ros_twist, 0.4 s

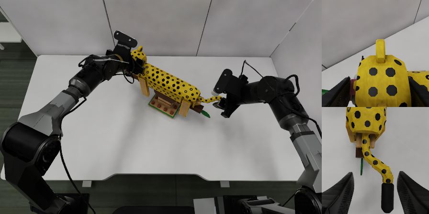R 339 -206 236, 34 33 -88, 87 -47 16, 51. L 496 94 231, 67 -32 -67, -48 -88 -6, 61. Camera 4 -2 856, 43 -1 -90, 2 -100 2

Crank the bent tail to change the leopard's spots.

right_twist: {linear: {x: -0.026, y: -0.069, z: -0.028}, angular: {x: -0.10, y: -0.02, z: 0.00}}
right_gripper: {position: 0.050}
left_twist: {linear: {x: 0.001, y: 0.000, z: 0.003}, angular: {x: 0.00, y: 0.00, z: 0.00}}
left_gripper: {position: 0.021}
